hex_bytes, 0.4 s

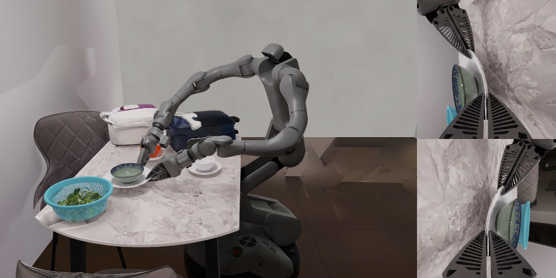R -342 762 1671, -29 54 -79, -18 -84 -51, 4. L -274 762 1556, -83 54 14, 53 84 -9, 4. Camera 810, 0 34 94, 100 0 0

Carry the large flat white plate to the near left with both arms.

8027F9801800800800FFF800804800800800800FFF
